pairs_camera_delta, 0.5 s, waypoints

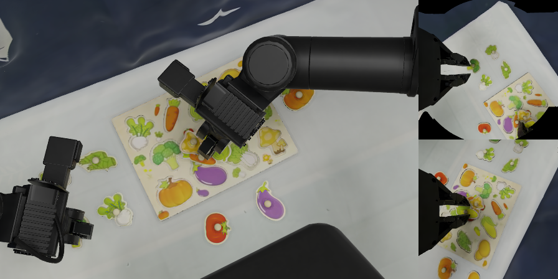R 11 3 1089, -11 23 97, 63 -74 25, 27. L -235 157 1004, 0 22 98, 99 15 -3, 25. Camera 1088, 0 -22 -98

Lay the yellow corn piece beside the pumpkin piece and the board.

R: position x=+0 y=+1 z=+1 rotation rx=-0.2 ry=+0.7 rz=-0.3 grip=-27 | L: position x=+0 y=+0 z=+0 rotation rx=-0.1 ry=+0.1 rz=+0.2 grip=+1
